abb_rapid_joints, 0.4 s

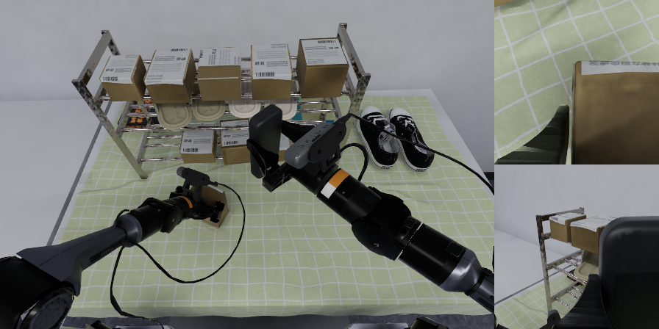R joints 43 70 -56 1 -11 0, 300 -16 406, 73 69 0, 69 -73 -1, 62. L joints -26 91 -42 -1 7 1, 345 145 79, 55 -25 -80, -41 -91 1, 92. Camera -5 7 749, 58 3 -82, 0 -100 -3
T_ROB_R: MoveAbsJ [43.4,69.7,-55.9,0.7,-10.7,0.2], vmax, fine, tool0;
T_ROB_R: g_MoveTo 62.0;
T_ROB_L: MoveAbsJ [-25.6,91.2,-42.4,-1.0,7.2,0.7], vmax, fine, tool0;
T_ROB_L: g_MoveTo 92.1;

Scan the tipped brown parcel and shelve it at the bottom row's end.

T_ROB_R: g_MoveTo 21.0;
T_ROB_L: MoveAbsJ [-25.8,99.2,-62.2,0.2,40.2,-0.5], vmax, fine, tool0;
T_ROB_L: g_MoveTo 93.2;
